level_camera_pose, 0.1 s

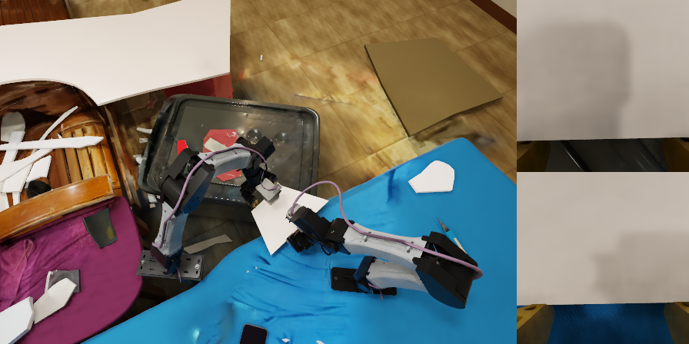R 153 953 271, -23 91 34, 75 -6 66, 74. L 29 958 402, 32 91 -27, -71 5 -70, 75. Camera 1029, 1 89 46, 100 -1 0
R538738318477591534575494566074 L507739351532591473429505430075

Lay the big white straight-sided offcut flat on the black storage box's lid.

R536739323468590530568500573075 L506741352534589470434499425074
